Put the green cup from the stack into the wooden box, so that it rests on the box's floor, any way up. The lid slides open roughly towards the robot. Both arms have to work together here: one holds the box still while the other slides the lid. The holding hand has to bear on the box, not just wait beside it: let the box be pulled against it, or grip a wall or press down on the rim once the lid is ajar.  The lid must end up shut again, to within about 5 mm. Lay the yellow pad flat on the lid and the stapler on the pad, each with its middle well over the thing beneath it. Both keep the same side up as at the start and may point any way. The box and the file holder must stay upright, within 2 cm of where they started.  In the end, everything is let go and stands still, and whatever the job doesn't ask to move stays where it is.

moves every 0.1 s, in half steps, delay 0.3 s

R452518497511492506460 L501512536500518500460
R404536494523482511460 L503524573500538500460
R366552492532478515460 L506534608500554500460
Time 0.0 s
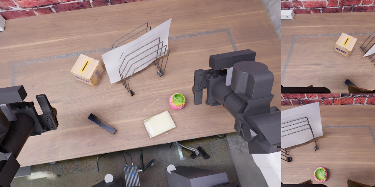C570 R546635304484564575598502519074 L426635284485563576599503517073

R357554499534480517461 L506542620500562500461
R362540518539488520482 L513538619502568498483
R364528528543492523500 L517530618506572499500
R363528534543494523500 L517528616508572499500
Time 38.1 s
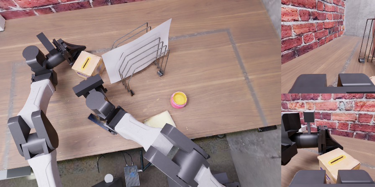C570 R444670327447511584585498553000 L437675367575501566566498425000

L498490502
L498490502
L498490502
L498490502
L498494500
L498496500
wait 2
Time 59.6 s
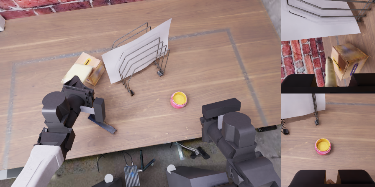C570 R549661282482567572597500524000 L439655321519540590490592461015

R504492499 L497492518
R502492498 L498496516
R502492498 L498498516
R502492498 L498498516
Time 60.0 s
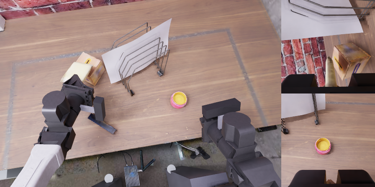C570 R549662282482567572597500524000 L439653322519539590490592462015

R502492498 L498498516
R502492498 L498498516
R502492498 L498498516
R502492498 L498500512
R502492498 L499502508
R502492498 L497502504
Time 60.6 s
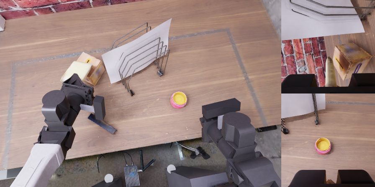C570 R549662282482567572597500524000 L439653323519538590491592463015

R502492498
R502492498
R502492498
R502492498
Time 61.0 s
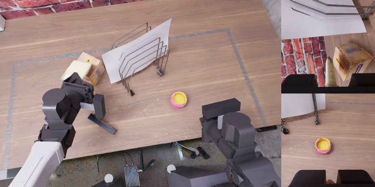C570 R549662282482567572597500524000 L438653323519539590491592462015

R502492500
R502492500
R502492500
R500492500
R500494500
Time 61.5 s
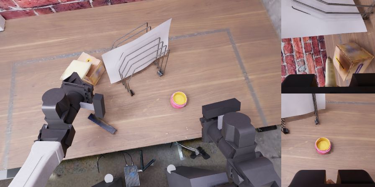C570 R549661282482568572597500524000 L438653324518538591492592463015

R500494500
R502494500 L505514521
R502494500 L508526544
R502494500 L511538560
R500494500 L515542563500498500490
R500494500 L514534553
R500494500 L515522547
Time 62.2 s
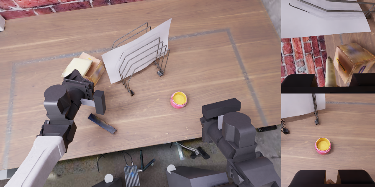C570 R549661282482568572597500524000 L438656328518538591492592463015

R502494500 L517514533
R502494500 L514510526
R502494500 L512508512
R500496500 L510506503
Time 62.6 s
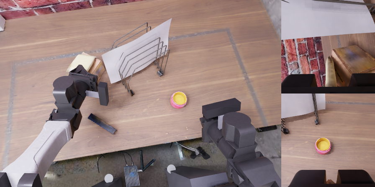C570 R549661282482568572597500524000 L439663338517539591493592462015

R500496500 L510504499500500500522
R500496500 L510500498498500500522
R500496500 L511494496500502500519
R500496500 L511490492
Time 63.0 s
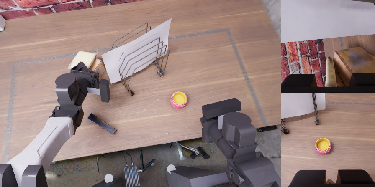C570 R549661282482567572597500524000 L439663340517537591493593463017

L509484481
L509476469502502500500
L505476452
L501482436
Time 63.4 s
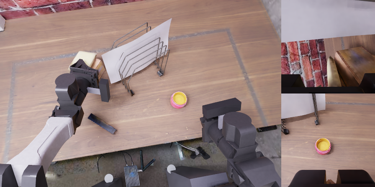C570 R549661282482567572597500524000 L439663340517537591493593464036

L499486425
L496490420
L501488413498498498510
L502486407501496496510
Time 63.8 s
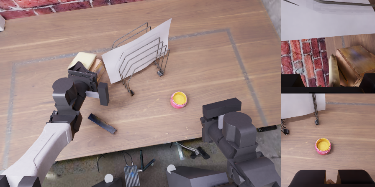C570 R549660282482567572597500524000 L439660333517536592493593465036

L510494419500480484506
L518506434502466472500
L526518447501456464500
L528526446500450460500
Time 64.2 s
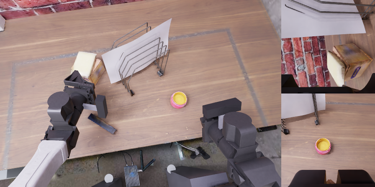C570 R549661282482567572597500524000 L438657321515534593496594466048

L516524444501444456500
L510520443502440456500
L508518443504440456500
L509520441504440456500
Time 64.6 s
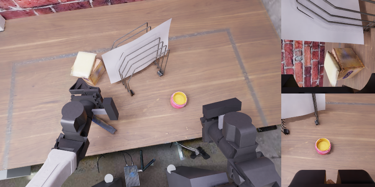C570 R549660282482567572597500524000 L445659316504532595519593468047

L509522439502438456500
L509524439501438456500
L511524441498438457500
L512528443498440457500
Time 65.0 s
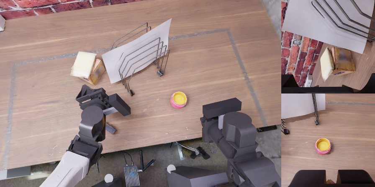C570 R549660282482567572597500524000 L450660310486529595546587480047

L511536441496440459500
L511546437494442461500
L512548433491442462500
L513546429491442464500
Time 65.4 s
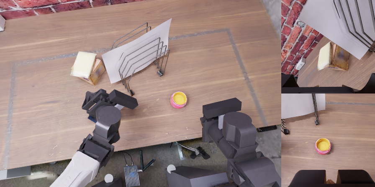C570 R549660282482567572597500524000 L454659306471530591566575497047

L514544429491442464500
L513544427491442464500
L511544423491442466500
L510544421491444466500
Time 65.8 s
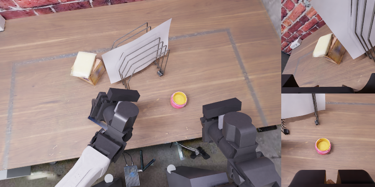C570 R549661282482567572597500524000 L461662300455539580582554519047

L510540419493444469500
L510536419493444469500
L512534421493444467500
L516532421493446465500
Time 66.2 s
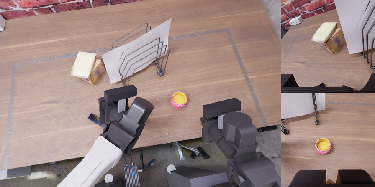C570 R549661282482567572597500524000 L466666295446550567584535542047

L518532420491446462500
L524532421492448460500
L523532427492448460500
L522532431492448460500
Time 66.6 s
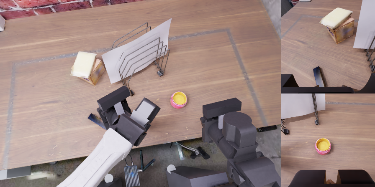C570 R549661282482567572597500524000 L470669288440560553575518564047

L510538447493458469500
L498544459491468476500
L488542470490480488500
L479540475488490496500
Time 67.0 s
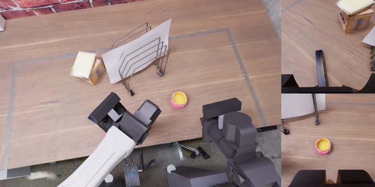C570 R549661282482567572597500524000 L473672283443571541562504578047

L483528479490496499500
L487524478490498501500
L491518476490500502500
L492516475490500502500
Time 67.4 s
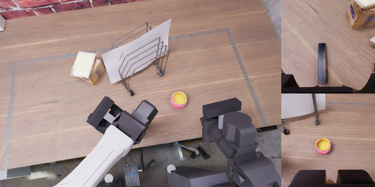C570 R549661282482567572597500524000 L473675282445575536553499585047

L490516474489500504500
L490516474490500502500
L490516474489500504500
L490516474489502504500
L490516474489500504500
L490516474489502504500
L490516474489502504500
L490516474489502504500
L490516474489502504500
L467534477489500504515
L446550484489496504515
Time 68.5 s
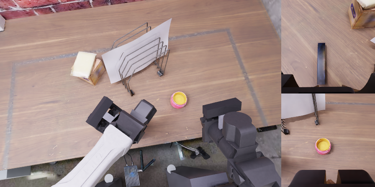C570 R549661282482567572597500524000 L473676282445576536553498585047

L428560491492494503508
L427556501496496499500
L446544510
L463532515
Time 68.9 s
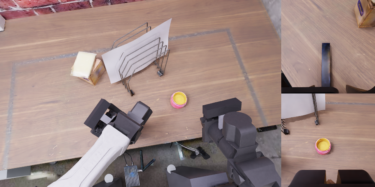C570 R549661282482567572597500524000 L466683280442576530550503587062

L477522521505506497500
L479520519503506496500
L482516512500506498500
L488514502498506500500
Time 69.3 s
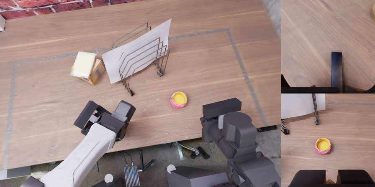C570 R549661282482567572597500524000 L457691282442576529548503588061

L495510493494506501460
L498508488494506501460
L496508485492504501462
L496508485492504501483
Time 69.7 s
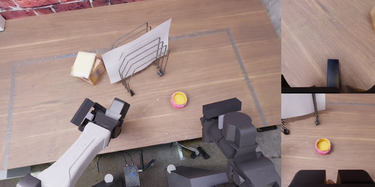C570 R549661282482567572597500524000 L455692285443576531548500588055

L496508483492504501490
L496508483494504501490
L496508483494502501490
L496508483494502501490
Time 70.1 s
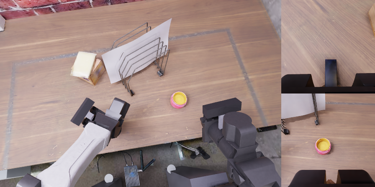C570 R549661282482567572597500524000 L455692286443576532549500587021

L496508483494502501490
L496508483494502501490
L496508483494502501490
L496508483494502501490
L496508483494502501490
L496494483492502501490
L496480483492502501490
L496450485492502501490
L498422488494502501490
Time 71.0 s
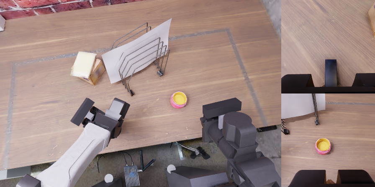C570 R549661282482567572597500524000 L455692286443576532549499587021

L497394504498504500490
L498374524506506499490
L486368551508524499490
L476374567506542503490
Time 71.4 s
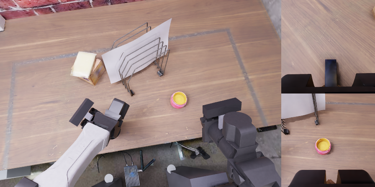C570 R549661282482567572597500524000 L454687283443577528550506586020

L468384582505556505490
L470390595505566507490
L477396602507572505490
L480398606510574503490
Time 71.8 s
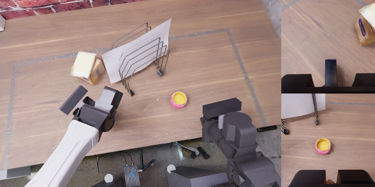C570 R549661282482567572597500524000 L451671291447577537561504579020

L482406607508576501490
L482414607508576503490
L486432605504576503490
L489448600500576502490
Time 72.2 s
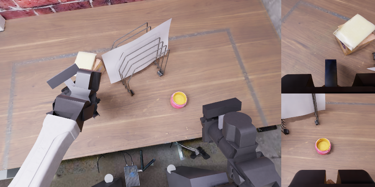C570 R549661282482567572597500524000 L446659304461577552582503556020

L494458594498576500490
L495462588496576499490
L500482571496560499490
L506502557496544499490
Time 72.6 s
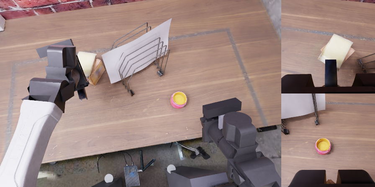C570 R549660282482567572597500524000 L442652318479576561595502530020

L512516530494526501490
L510516518496516501490
L507502509498508502490
L503486508
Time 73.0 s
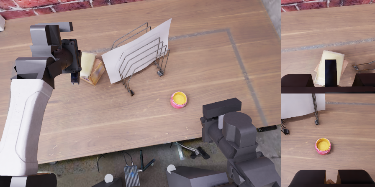C570 R549660282482567572597500524000 L440651332497577564600502504020

L503482508
L501482508
L501486506
L501486506
